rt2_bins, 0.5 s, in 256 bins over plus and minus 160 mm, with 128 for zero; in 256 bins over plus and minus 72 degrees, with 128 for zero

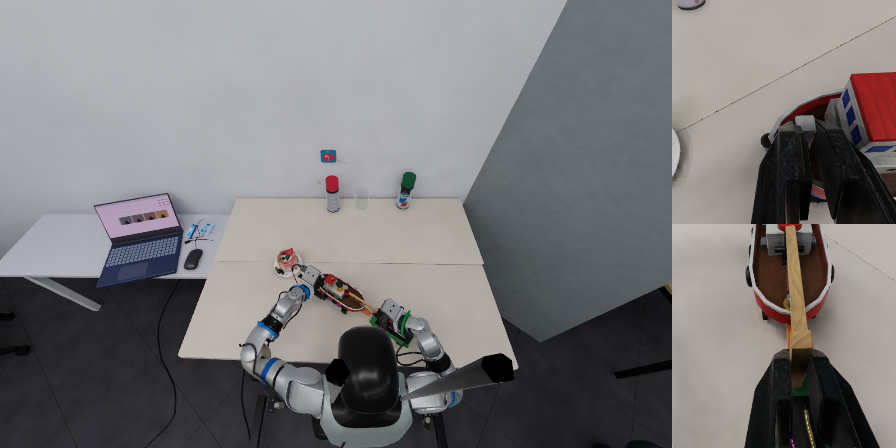R 254 -67 100, 49 71 -51, 82 -57 0, 10. L 383 127 114, 71 -49 -51, -57 -82 -1, 11. Camera -72 47 1008, 63 2 -78, 0 -100 -3

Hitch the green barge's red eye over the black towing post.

0 129 127 122 128 128 128 255 128 128 128 128 128 128 255
